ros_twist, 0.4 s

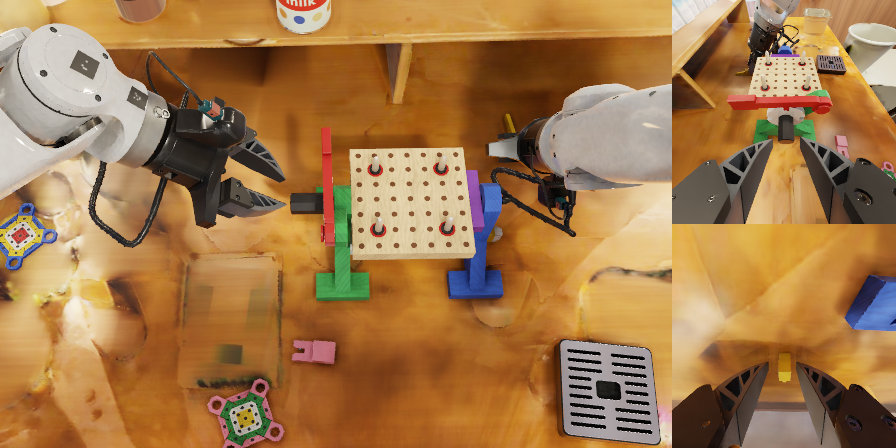R 558 -246 32, 51 1 -86, -4 100 -1, 35. L 424 98 163, -2 -69 -72, -100 1 1, 43. Camera 94 39 784, 42 -1 -91, -4 -100 0

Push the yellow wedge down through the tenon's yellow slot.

right_twist: {linear: {x: 0.009, y: -0.001, z: -0.015}, angular: {x: 0.00, y: 0.00, z: 0.00}}
right_gripper: {position: 0.034}
left_twist: {linear: {x: 0.000, y: 0.000, z: 0.000}, angular: {x: 0.00, y: 0.00, z: 0.00}}
left_gripper: {position: 0.043}
